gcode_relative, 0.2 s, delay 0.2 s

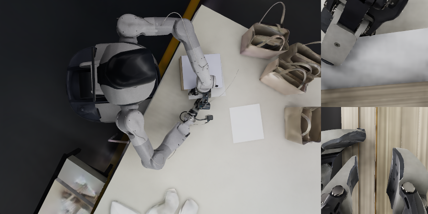R 451 -111 95, 58 82 0, 0 0 -100, 30. L 419 -98 99, -1 -27 -96, -100 1 0, 126. Camera 109 -174 2016, 3 0 -100, 100 -1 3

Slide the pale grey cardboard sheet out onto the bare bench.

T1 G91 G1 X-0.9 Y3.9 Z0.2 A0.0 B-0.2 C0.5 S13.6
